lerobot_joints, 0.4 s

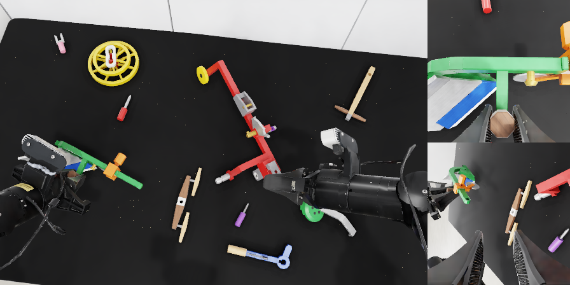R joints 7 85 -51 67 58 -35, 288 -95 164, 20 82 -53, 17 -56 -81, 24. L joints 1 69 -33 -28 27 47, 288 269 83, 54 -20 -82, -38 -92 -3, 16. Camera 103 -8 800, 36 3 -93, 9 -100 0
{"right_j1.pos": 6.9, "right_j2.pos": 84.9, "right_j3.pos": -50.8, "right_j4.pos": 67.4, "right_j5.pos": 57.8, "right_j6.pos": -34.9, "right_grip.pos": 24, "left_j1.pos": 1.1, "left_j2.pos": 68.8, "left_j3.pos": -33.4, "left_j4.pos": -28.0, "left_j5.pos": 27.0, "left_j6.pos": 46.9, "left_grip.pos": 16}

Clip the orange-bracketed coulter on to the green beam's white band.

{"right_j1.pos": 6.9, "right_j2.pos": 84.9, "right_j3.pos": -50.8, "right_j4.pos": 67.4, "right_j5.pos": 57.8, "right_j6.pos": -34.9, "right_grip.pos": 24, "left_j1.pos": 5.8, "left_j2.pos": 66.6, "left_j3.pos": -33.1, "left_j4.pos": -26.1, "left_j5.pos": 33.4, "left_j6.pos": 46.4, "left_grip.pos": 0}
